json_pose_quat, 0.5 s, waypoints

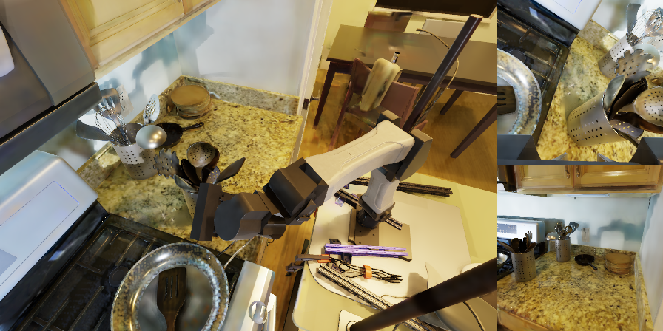R 395 242 217, 83 -17 -54, 15 -86 49, 35. Camera 242 491 704, 22 -63 -75, -94 -33 0
{"arm": {"position": [0.395, 0.242, 0.217], "rotation": [0.192, 0.857, 0.184, 0.442], "gripper": 0.035}}

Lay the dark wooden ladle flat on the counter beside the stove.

{"arm": {"position": [0.440, 0.220, 0.239], "rotation": [0.183, 0.837, 0.047, 0.513], "gripper": 0.033}}
